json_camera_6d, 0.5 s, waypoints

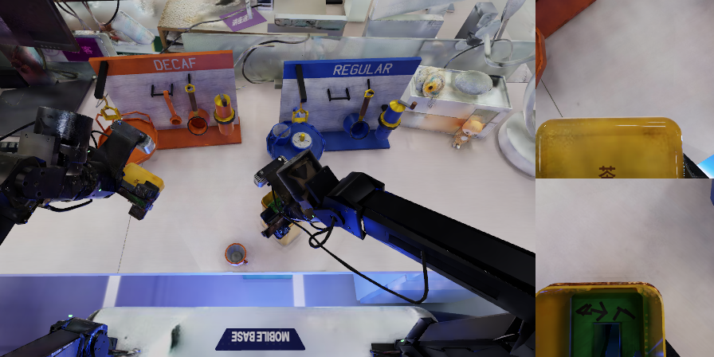R 31 62 665, -34 11 94, 74 -58 34, 58. L -241 10 580, 21 4 98, 86 47 -21, 83. Camera 716, 2 -48 -88
{"right": {"position": [0.031, 0.062, 0.665], "rotation": [-0.577, -0.809, -0.114, 0.744, -0.578, 0.336], "gripper": 0.058}, "left": {"position": [-0.241, 0.010, 0.580], "rotation": [0.468, -0.881, -0.061, 0.858, 0.470, -0.207], "gripper": 0.083}}

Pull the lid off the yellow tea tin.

{"right": {"position": [0.024, 0.058, 0.658], "rotation": [-0.829, -0.431, -0.355, 0.245, -0.853, 0.461], "gripper": 0.045}, "left": {"position": [-0.241, 0.010, 0.580], "rotation": [0.468, -0.881, -0.061, 0.858, 0.470, -0.207], "gripper": 0.068}}
